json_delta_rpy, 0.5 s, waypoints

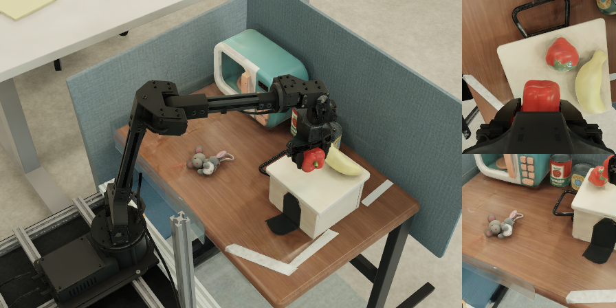R 346 -129 161, 1 1 -100, 98 -19 1, 43. Camera -244 -694 981, 41 57 -71, 81 -59 0

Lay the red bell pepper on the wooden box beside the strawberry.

{"arm": {"position": {"x": 1.2, "y": -12.6, "z": -40.1}, "rotation": {"roll": -0.5, "pitch": 0.1, "yaw": -0.2}, "grip": 0.00}}
